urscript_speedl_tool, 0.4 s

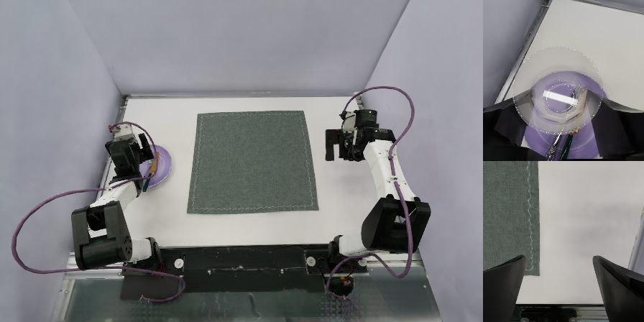R 353 797 493, -1 87 49, 100 0 3, 91. L -394 829 539, -29 36 89, 95 0 31, 77. Camera 957, 0 86 51, 100 0 0

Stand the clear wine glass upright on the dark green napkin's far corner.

speedl(in_tool([0.000, 0.000, 0.000, 0.00, 0.00, 0.00]), a=5) # right
rq_move(2) # right
speedl(in_tool([-0.005, 0.142, -0.004, -0.23, -0.02, 0.11]), a=5) # left
rq_move(62) # left
